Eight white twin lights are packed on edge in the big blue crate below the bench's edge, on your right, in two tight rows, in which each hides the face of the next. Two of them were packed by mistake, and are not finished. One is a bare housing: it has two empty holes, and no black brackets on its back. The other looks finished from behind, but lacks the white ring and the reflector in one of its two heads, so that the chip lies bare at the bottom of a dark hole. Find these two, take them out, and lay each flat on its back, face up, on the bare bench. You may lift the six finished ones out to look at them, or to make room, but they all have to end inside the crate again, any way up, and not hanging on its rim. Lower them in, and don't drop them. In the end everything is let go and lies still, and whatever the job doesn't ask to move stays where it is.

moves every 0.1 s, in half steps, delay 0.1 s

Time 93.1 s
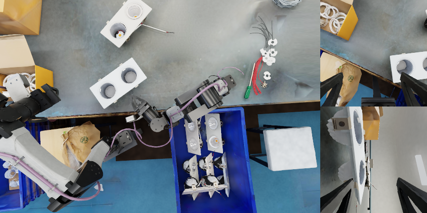C586 R461679275431501572499400501065 L390639268478588542588500547090

hold
hold
hold
hold
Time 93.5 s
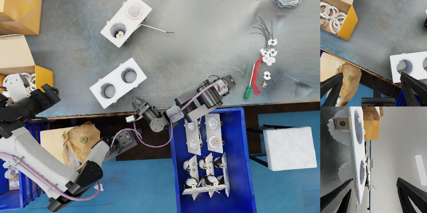C586 R461680275431501572498400500065 L390639268478588542588500547090

R499496497
R499496497
R498496499
R498496499
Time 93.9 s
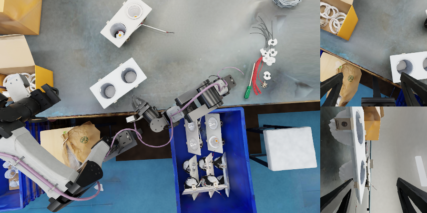C586 R461680275430502571498400500065 L390639268478588542588500547090

hold
hold
hold
hold
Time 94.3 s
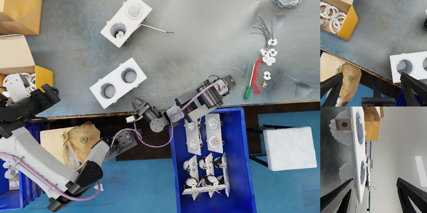C586 R461680275430502571498400500065 L390639268478588542588500547090

done
